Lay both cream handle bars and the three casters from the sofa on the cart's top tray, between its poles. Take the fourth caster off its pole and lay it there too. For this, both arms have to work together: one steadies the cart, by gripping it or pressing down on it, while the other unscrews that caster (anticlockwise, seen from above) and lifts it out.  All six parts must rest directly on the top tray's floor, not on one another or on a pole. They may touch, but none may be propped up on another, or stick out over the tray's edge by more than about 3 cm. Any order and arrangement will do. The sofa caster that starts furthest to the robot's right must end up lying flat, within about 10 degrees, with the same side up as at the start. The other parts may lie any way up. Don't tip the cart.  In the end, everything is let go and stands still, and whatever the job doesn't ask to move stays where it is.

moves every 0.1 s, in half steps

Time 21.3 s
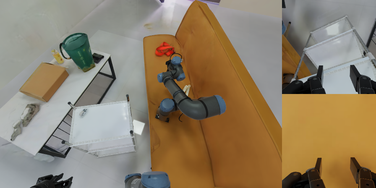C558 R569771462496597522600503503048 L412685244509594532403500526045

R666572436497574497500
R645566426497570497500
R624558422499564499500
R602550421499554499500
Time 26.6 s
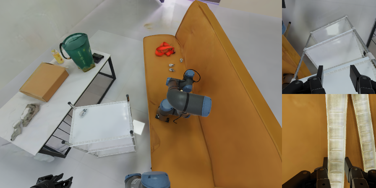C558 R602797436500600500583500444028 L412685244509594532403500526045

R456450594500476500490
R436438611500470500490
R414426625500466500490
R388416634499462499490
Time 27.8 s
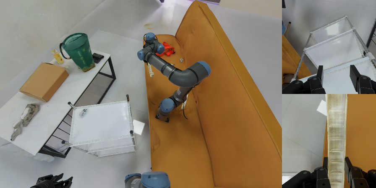C558 R510743486501600500597499524028 L412685244509594532403500526045

R222372430500442500490
R325420444500464500490
R334422421500464500490
R325416390500460497490
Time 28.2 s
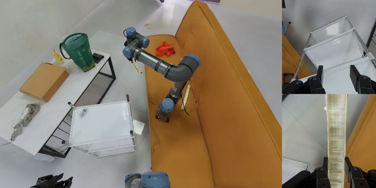C558 R473726473501600500587499550028 L412685244509594532403500526045

R342422399500464500490
R363430386500466497490
R365424360499462499490
R325394295501448499490
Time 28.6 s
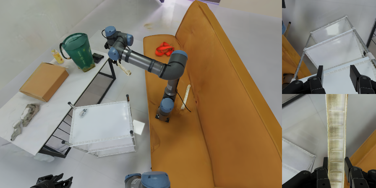C558 R444710449502600500571498570028 L412685244509594532403500526045

R359406292500450500490
R387414292500454500490
R414424302500458500490
R439432314501462499490
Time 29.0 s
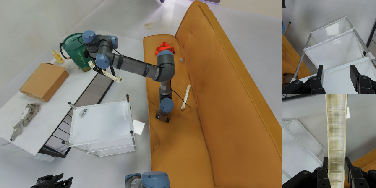C558 R424694412502600501548498587028 L412685244509594532403500526045

R460442335501468499490
R474452357501472499490
R486464386500478500490
R493476415500484500490
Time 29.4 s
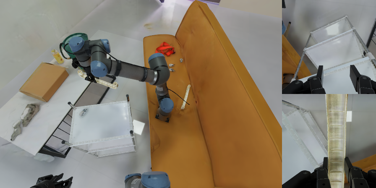C558 R419686387502600502533498594028 L412685244509594532403500526045

R498486451500490500490
R500494477
R500498494
hold
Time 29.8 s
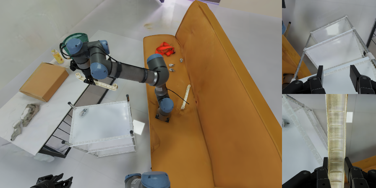C558 R419685382502600502530497595028 L412685244509594532403500526045

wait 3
R494510480500496500490
R482534424500486500490
R474570349500474500490
R481602280500462500490
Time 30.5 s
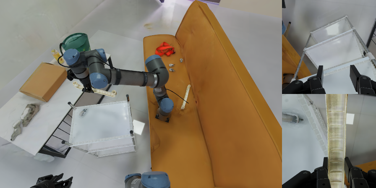C558 R416693365502600502520497598028 L412685244509594532403500526045

R503622243501454499490
R532626232500452500490
R555620255500454500490
R566602301500464500490
